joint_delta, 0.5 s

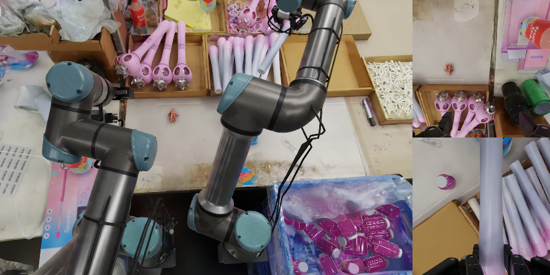R joints 66 -55 49 -90 -95 10, 738 -383 309, 5 -13 -99, 56 82 -8, 35. L joints 73 -127 113 -103 -81 -15, 371 238 429, 48 2 -88, -1 100 2, 88. Camera -120 12 1146, 43 -5 -90, -6 -100 3

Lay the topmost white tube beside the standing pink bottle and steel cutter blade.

R405452682378516590465
